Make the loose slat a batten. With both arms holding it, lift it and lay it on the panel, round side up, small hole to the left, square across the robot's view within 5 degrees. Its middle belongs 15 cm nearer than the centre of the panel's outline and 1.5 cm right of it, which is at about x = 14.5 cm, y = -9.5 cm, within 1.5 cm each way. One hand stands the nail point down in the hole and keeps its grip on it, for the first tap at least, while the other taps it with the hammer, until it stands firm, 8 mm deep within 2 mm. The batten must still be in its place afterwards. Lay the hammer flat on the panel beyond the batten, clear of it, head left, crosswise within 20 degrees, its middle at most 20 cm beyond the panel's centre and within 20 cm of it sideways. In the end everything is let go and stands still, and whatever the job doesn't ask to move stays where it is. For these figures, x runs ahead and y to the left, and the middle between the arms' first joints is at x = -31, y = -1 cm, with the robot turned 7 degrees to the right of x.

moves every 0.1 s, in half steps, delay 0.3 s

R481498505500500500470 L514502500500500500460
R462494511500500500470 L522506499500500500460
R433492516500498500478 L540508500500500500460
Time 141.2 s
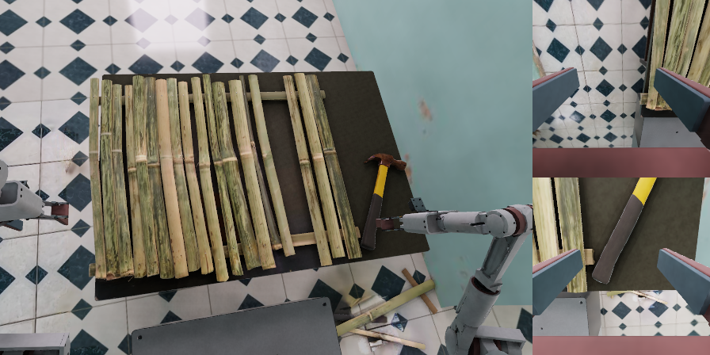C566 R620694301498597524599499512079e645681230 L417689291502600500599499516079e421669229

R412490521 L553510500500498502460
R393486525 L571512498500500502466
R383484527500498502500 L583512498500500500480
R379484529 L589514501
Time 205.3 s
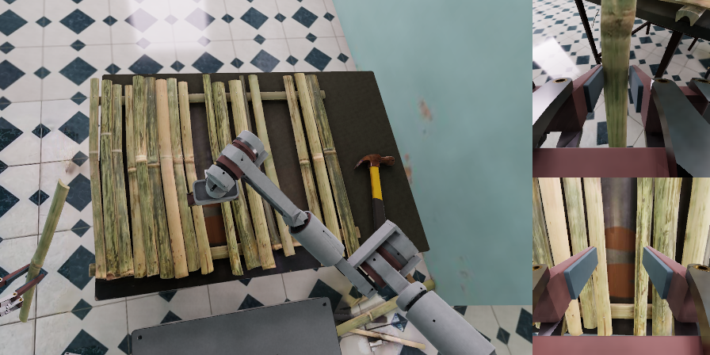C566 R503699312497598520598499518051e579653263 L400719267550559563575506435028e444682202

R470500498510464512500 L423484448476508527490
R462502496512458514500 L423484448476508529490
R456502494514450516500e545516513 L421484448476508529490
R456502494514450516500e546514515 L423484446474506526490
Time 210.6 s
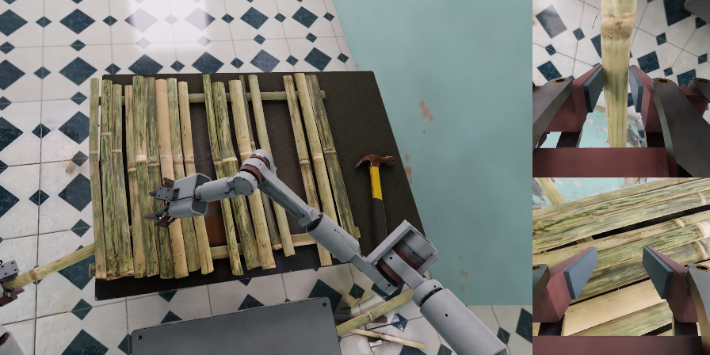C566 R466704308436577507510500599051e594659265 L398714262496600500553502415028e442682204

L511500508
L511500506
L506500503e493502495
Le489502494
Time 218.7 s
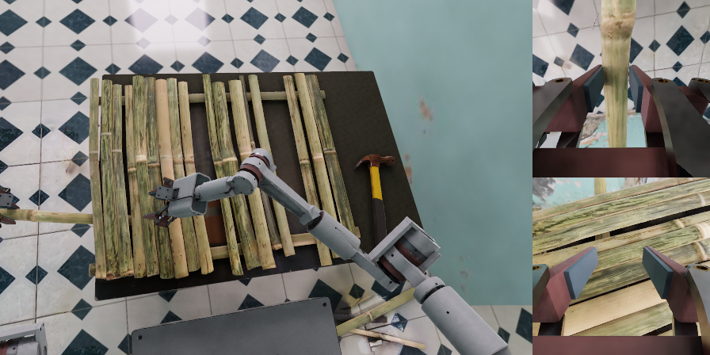C566 R465704308436577506510500599052e595658266 L387715307499600499498499400028e411665229

L525498574498526502490
L531498575498526502490
L536496574498526500490
L540496569498526500490
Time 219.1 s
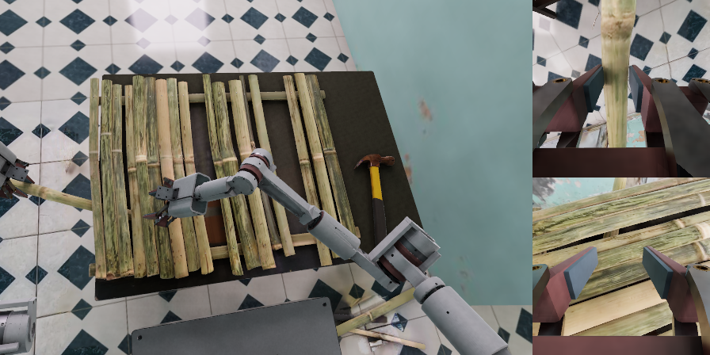C566 R465704308436577506510500599052e595658266 L390715323498600498477498403028e409654242

L545496567500526502490
L537496552500520502490
L529496539498514500490
L515498520500508500490
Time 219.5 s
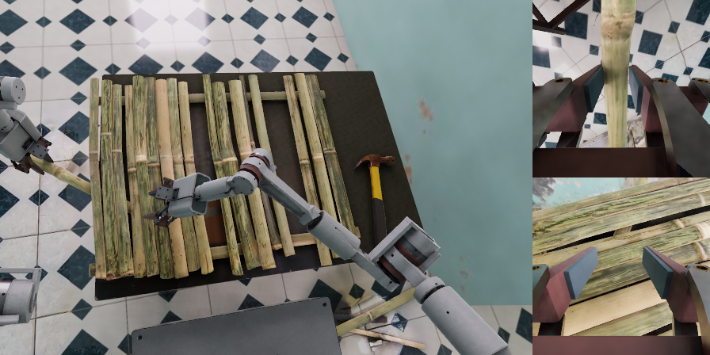C566 R465704308436577506510500599052e595658266 L399715339497600498458497410028e413642254

L505494505
hold
hold
hold
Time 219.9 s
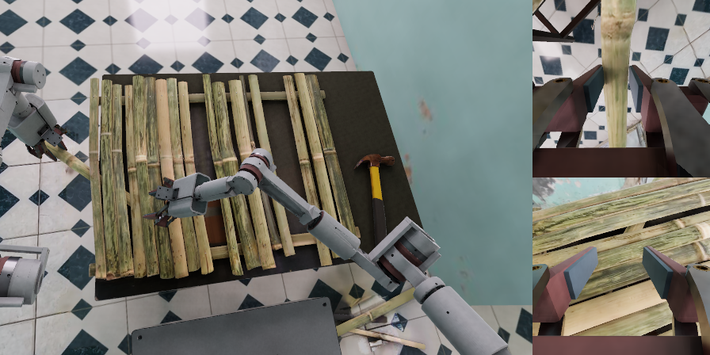C566 R465704308436577506510500599052e595658266 L403714344497600498451497413028e416635260

R514500512502506502500 L495502509
R531502523501512504500 L493504519501500504490
R544504533501516504500 L503500521
R551504540501518504500 L517498521
R553502540501520504500 L519498519
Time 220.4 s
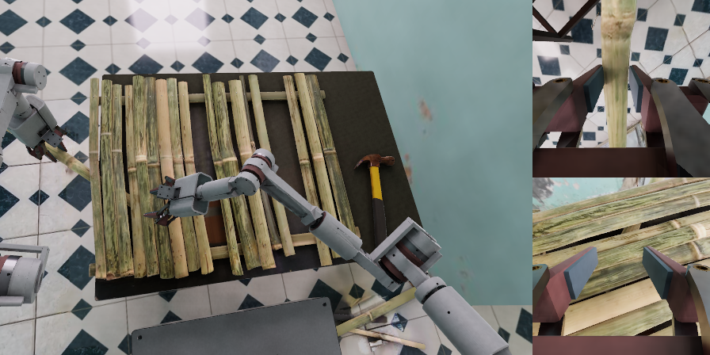C566 R468704310435576510514500599052e598660266 L403715346496600498451496413028e417633261

R552504542501520504500 L522498517
R551504540501518504500 L520498513500496500490
R553504540501520504500 L519498509500492500490
R553502540501520504500 L516498504500492500490
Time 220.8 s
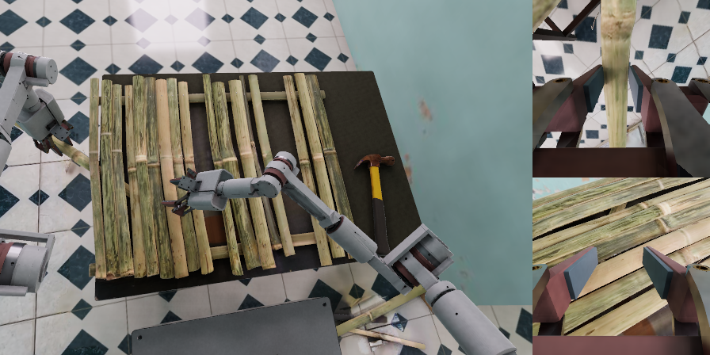C566 R479704319435573520529499596052e607664264 L406715350495600498451496413028e420627265

R553504540501520504500 L516500500500492500490
R551504540501520506500e528520476 L514500500500492500490
R551504538501518504500e524520475 L514500500500492498490
R546504533499516504500 L512500500500492500490
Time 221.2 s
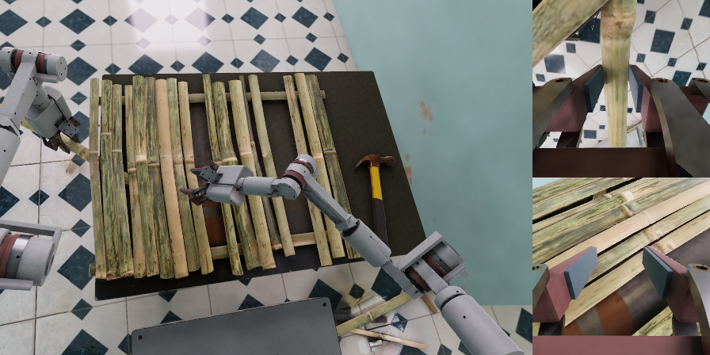C566 R490704328436571531543499590052e615668261 L410715351496600498457496410028e423624267

R538500530501514504500 L510500497500492500490
R520502515500508502500 L509500495500492500490
R504502501 L505502493500492500490
L503502490500492500490
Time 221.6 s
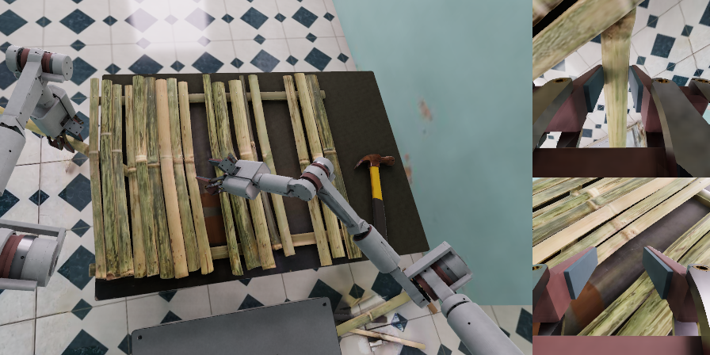C566 R500705336438568540554500584052e620671257 L413714351496600498463497407028e424625266

L504502488500492500490
L503502490500492500490
L501502490500492500490
L504500488500492500490
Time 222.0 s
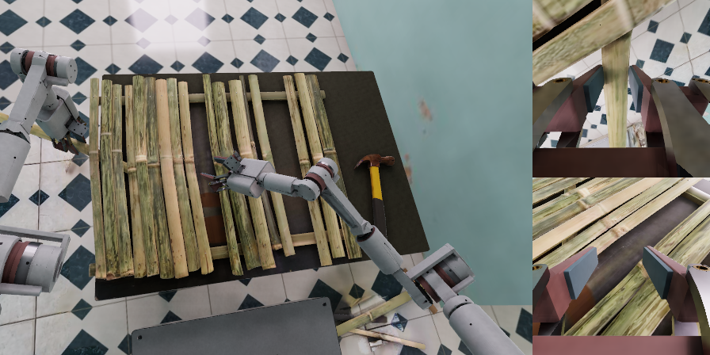C566 R500705337439568540555500584052e621671257 L415715350496600498468497405028e424629264

L504500488500490500490
L504502488500490498490
L502502488500492500490
L502502488500492500490
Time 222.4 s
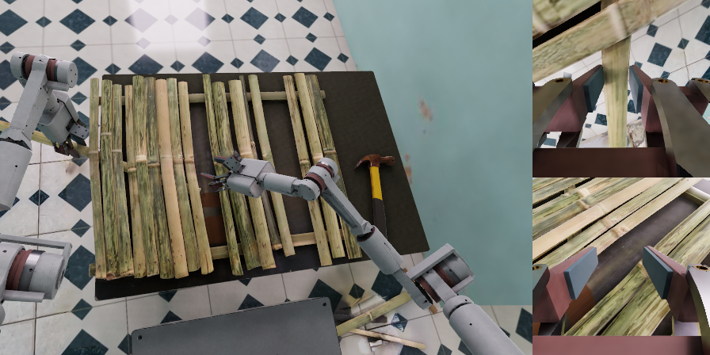C566 R500705337439568540555500584052e621671257 L415715347496600497475497403028e424634262

L504500488500492500490
L504500488500492500490
L504502488500492500490
L504502488500492500490
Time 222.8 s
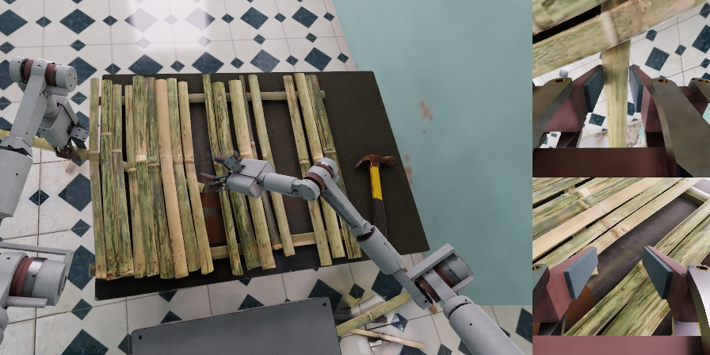C566 R500705337439568540555500584052e621671257 L416715345497600497481497402028e424638260

L504500488500492500490
L504500486500492500490
L504502488500492500490
L504502488500490500490
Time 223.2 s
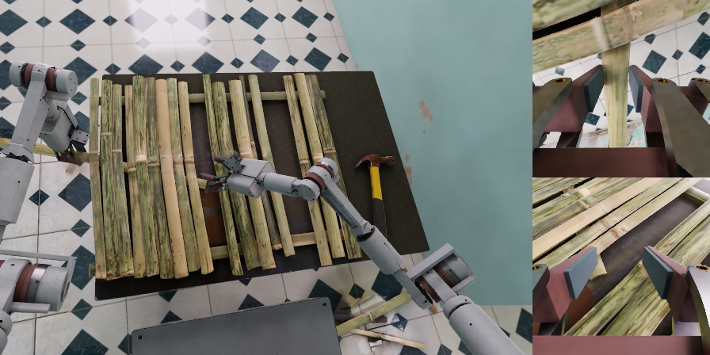C566 R500705337439568540555500584052e621671257 L416715343497600497487497401028e424641258

L504500486500490498490
L504500486500492498490
L504502486500492500490
L504502486500492500490
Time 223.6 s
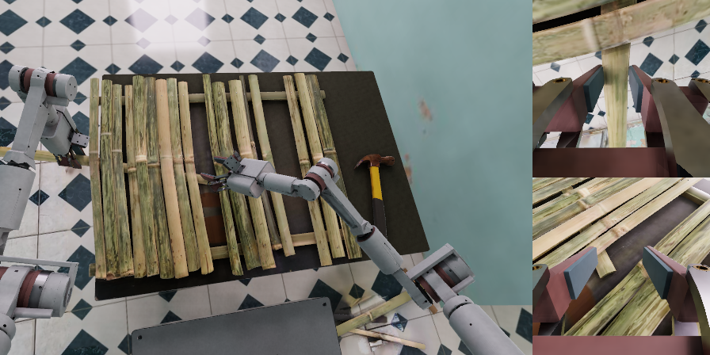C566 R500705337439568540555501584052e621671257 L417715340497600497495497400028e424644256

L504500486498492500490
L504500484498492500490
L504500486500492500490
L503502492
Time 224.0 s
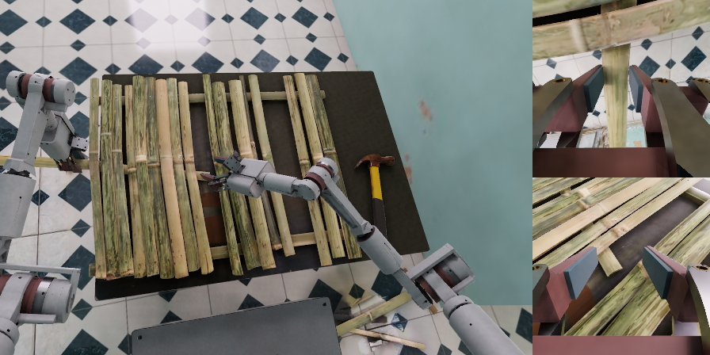C566 R500705337439568540555501584052e621671257 L417715336498600496502496400028e425647253

hold
hold
hold
R482498499502496500527
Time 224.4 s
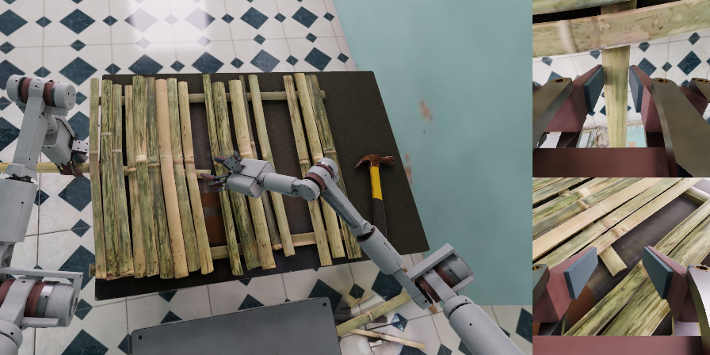C566 R500705337439568540555501584052e621671257 L418715335498600496505496400028e425649252

R462496498502492500527
R432494494502486502518
R410490493501482504500
R406490492501480504500
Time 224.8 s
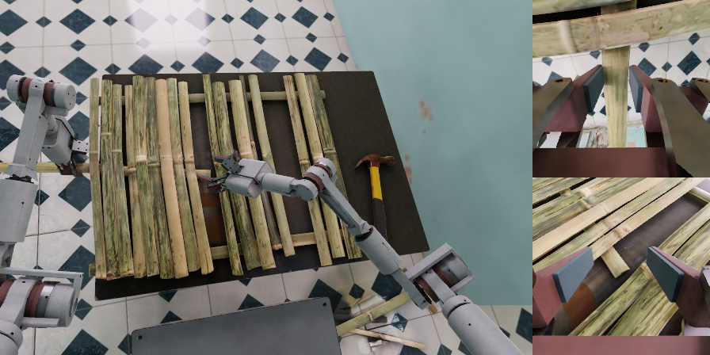C566 R497705336438568539553500585075e617670258 L418715335498600496505496400028e425649252

R406490494504480503500
R428492496502486502500
R448492496502490502500
R474498498
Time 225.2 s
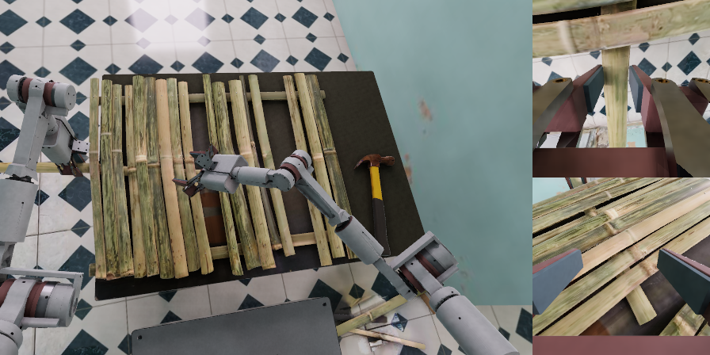C566 R477704335431565530540500592078e607666262 L418715335498600496505496400028e425649252

R494500499
hold
hold
L498500502502500498490
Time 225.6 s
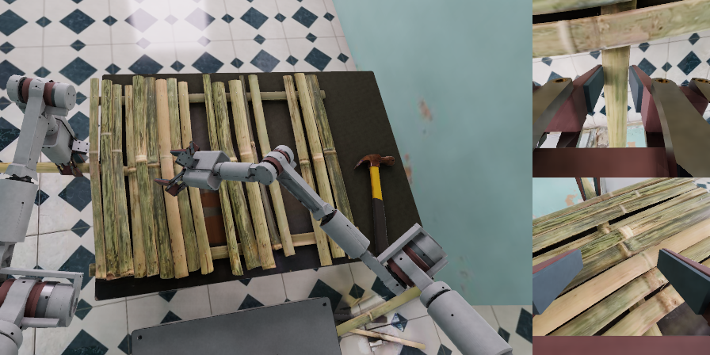C566 R471703334429565527536500593078e601662264 L418715335498600496505496400028e425649252

L494498501
L480498497505500497490
L468498497509500493490
L455500489505500497490
L449500487
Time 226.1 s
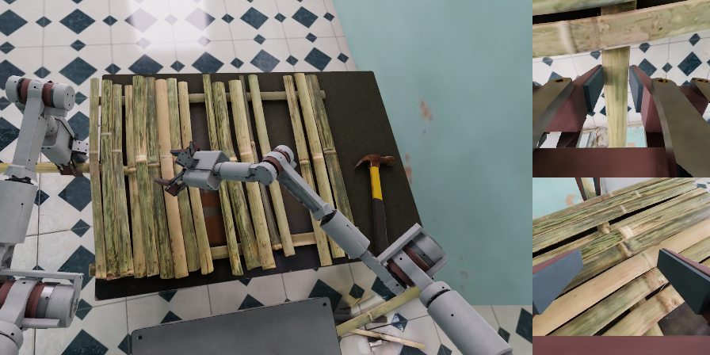C566 R471703334429565527536500593078e601662264 L417715335499600498505498400028e424650251

L447500488
L447498486
L447498486
L447500488
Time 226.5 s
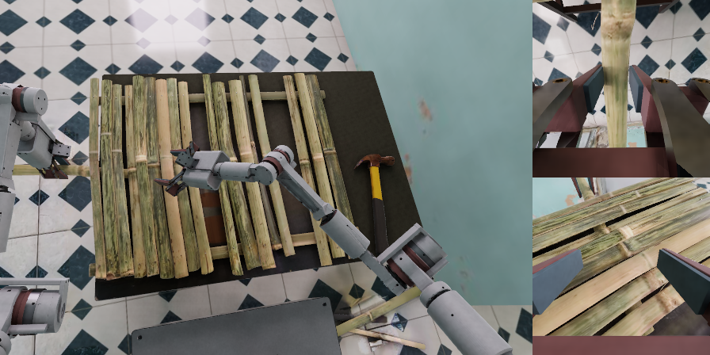C566 R471703334429565527536500593078e601662264 L406715332500600500505500400028e419652248

L450500483502498500490
L451498479
L460500468
L470500457
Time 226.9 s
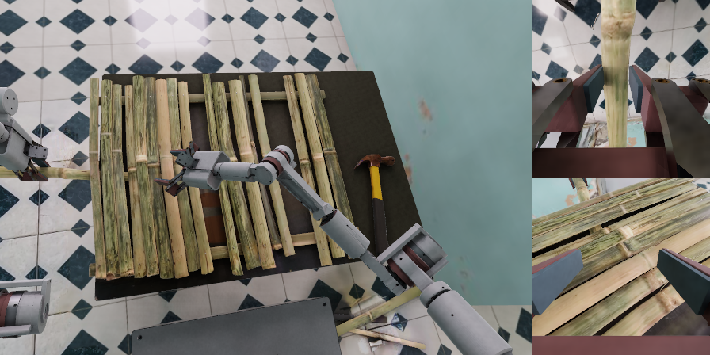C566 R471703334429565527536500593078e601662264 L395714329500600500506500400028e413652245

L484502455498500502490
L494502455
L504502470e492520473
L512502486500500502490e496512483
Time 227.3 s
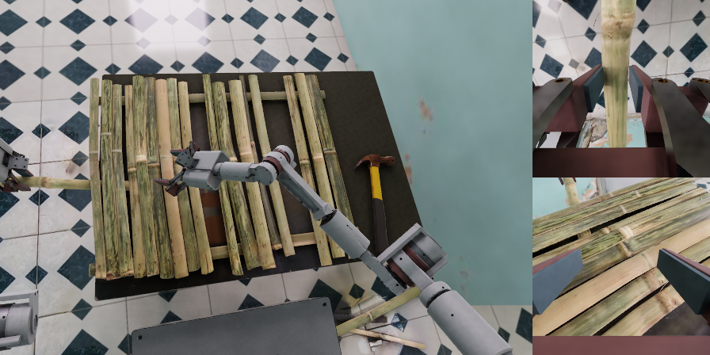C566 R471703334429565527536500593078e601662264 L389714321500600500506500400028e409656240

L509500491499500506490
L513502496
L508502499
hold
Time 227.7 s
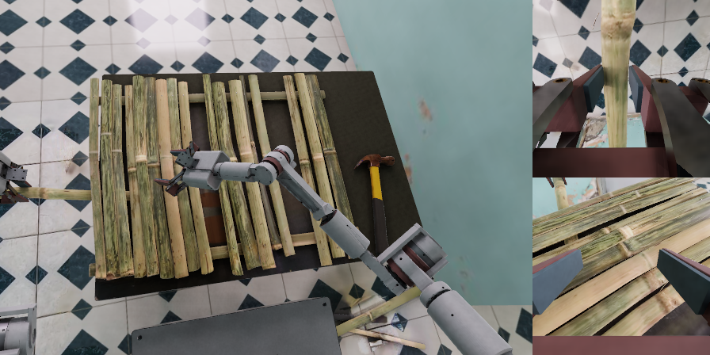C566 R471703334429565527536500593078e601662264 L390714316498600499507499400028e408660236

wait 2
R519500493499496504500 L508500499
R539502483501492506500 L518500499
R564506477501488508500 L523500497
R579508471502484512500 L523500497
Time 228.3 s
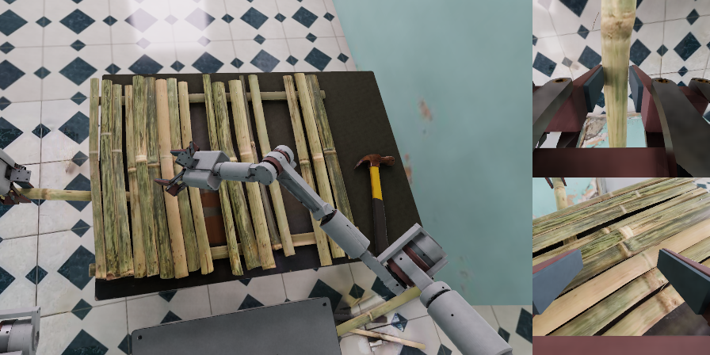C566 R471701333427563526533500594078e604664263 L391715316498600499507499400028e410661235

R585510470502486512500 L522500499
R588512466500486512500 L522500499500500502490
R588508468502484512500 L523500497
R587510470503484510500 L523500495
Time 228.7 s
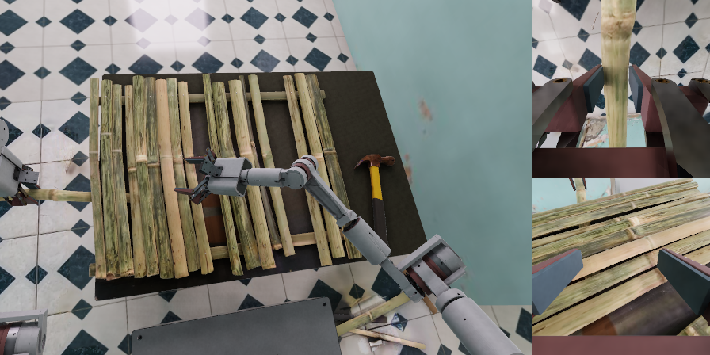C566 R486702327420556519523500597078e619670259 L396715315498600499507499400028e412662235

R568508476501488508500 L521500495
R553508482499492508500e533514468 L521500497
R527504492e513510480 L521500497
R504502499 L521500495
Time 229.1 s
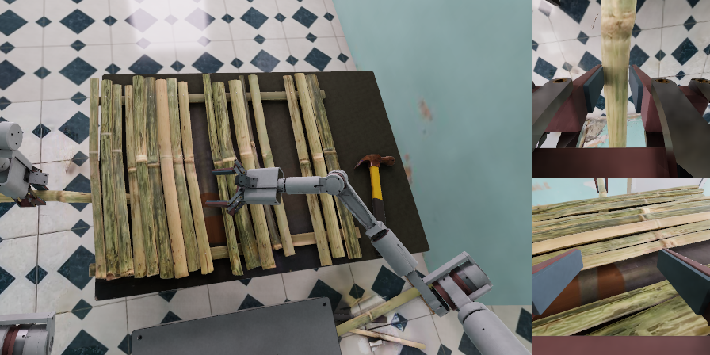C566 R503704321413549509511500599078e633674252 L401715314497600499507499400028e415663234

L521500495
L523500495
L523502495
L521502495
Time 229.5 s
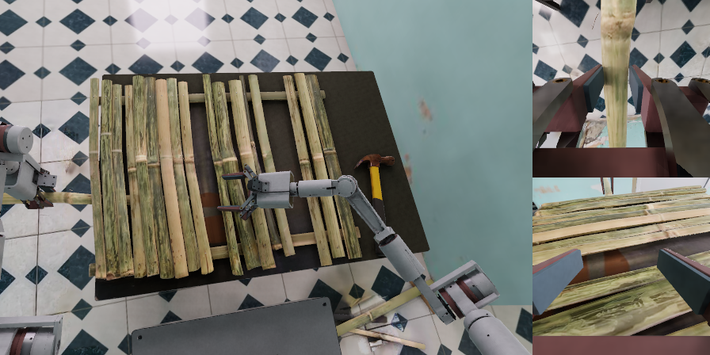C566 R506704319412547507509501600078e637675249 L405715313497600499507499400028e417665233

L521500495
L523500495
L523500495
L521500495
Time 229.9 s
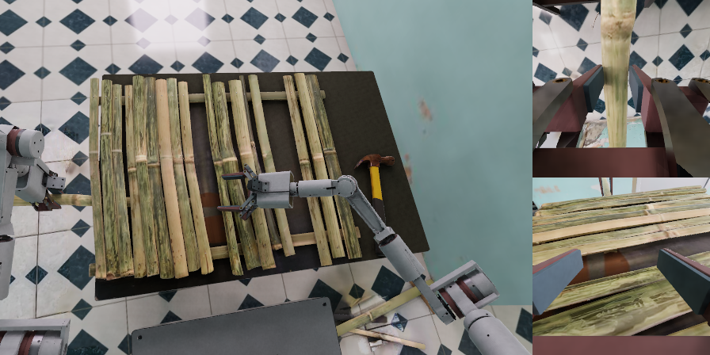C566 R506704319412547507509501600078e637675249 L410715312497600499507499400028e420666233

L521500495
L523500495
L521500495
L521500495
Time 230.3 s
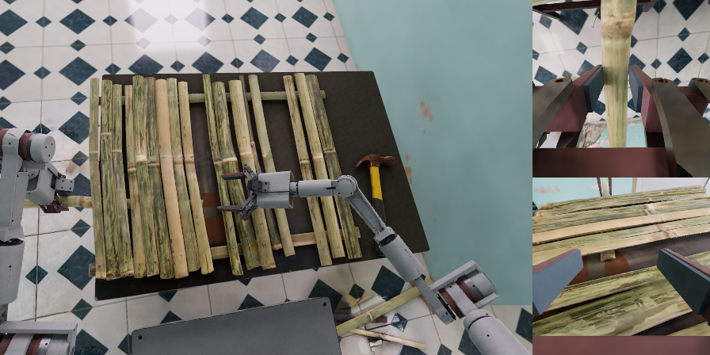C566 R506704319412547507509501600078e637675249 L415715311497600499507499400028e422667232

L523500497
L523502497
L521500495e503504494
L521500495e501504494
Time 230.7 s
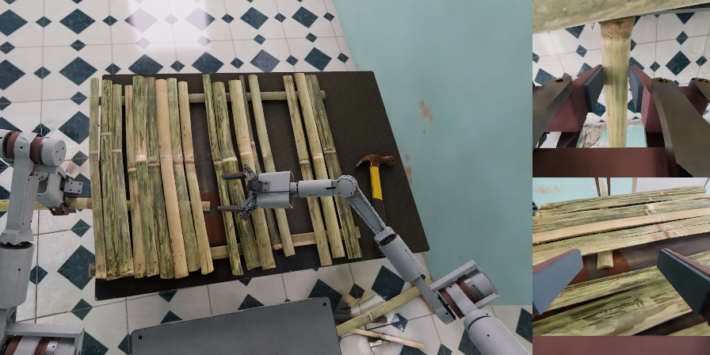C566 R506704319412547507509501600078e637675249 L419715310497600499507499400028e425668231

L510500497
hold
hold
hold
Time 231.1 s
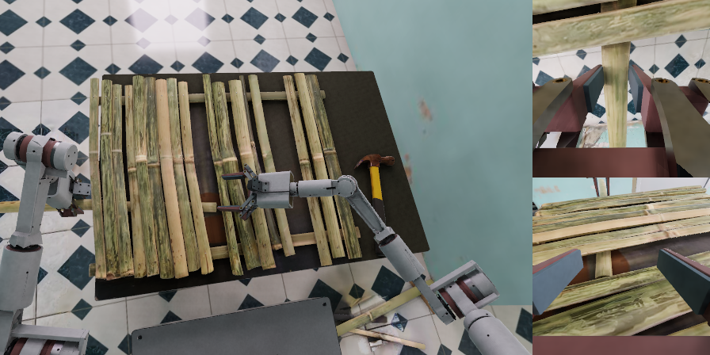C566 R506704319412547507509501600078e637675249 L423715309497600499507499400028e426669231

L498500500503500496490
L496500499503500494490
L496500499503500496490
L496498499505500495490
hold
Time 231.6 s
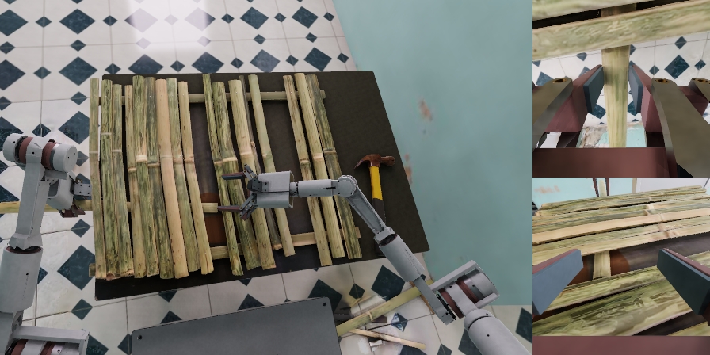C566 R506704319412547507509501600078e637675249 L423715309498600499507500400028e426669230

hold
L484500500
L470498500
L460498498
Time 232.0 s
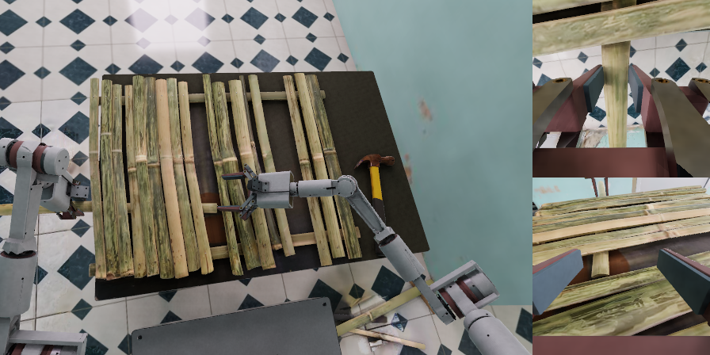C566 R506704319412547507509501600078e637675249 L423715309500600501507501400028e425670228

L456498498
L454500497
L456500500
L454498497
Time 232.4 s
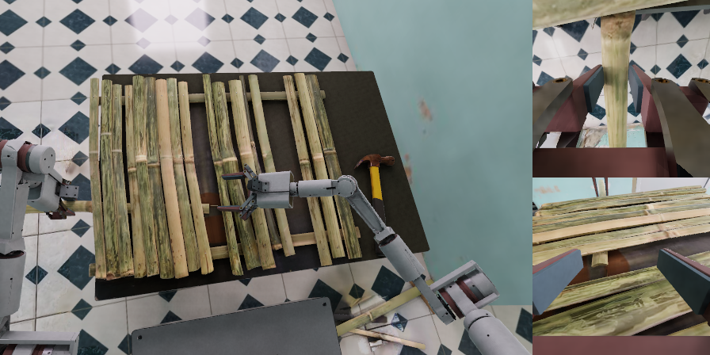C566 R506704319412547507509501600078e637675249 L415715308501600501506501400028e421669228

L454498497
L458500498
L464498499
L480498499
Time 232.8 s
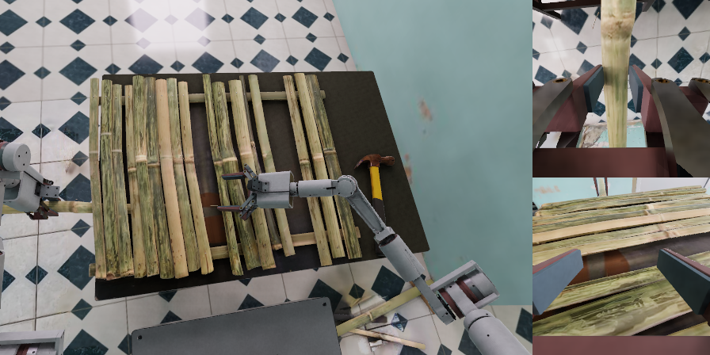C566 R506704319412547507509501600078e637675249 L406715308501600501506501400028e416668228

L494500501
hold
hold
hold
